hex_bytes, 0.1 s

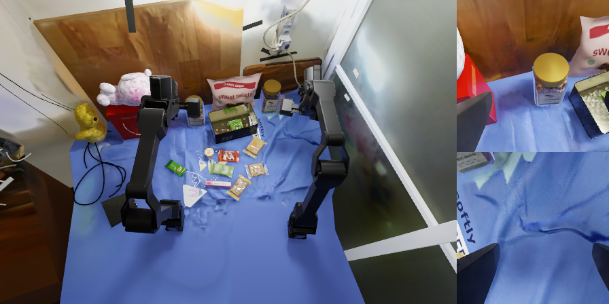R 290 782 585, 6 95 32, 98 0 -20, 69. L -180 665 555, 3 64 77, 100 2 -6, 86. Camera 963, 0 88 48, 100 0 0

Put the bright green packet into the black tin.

7549C17727B985B8CD330800800800800800800000
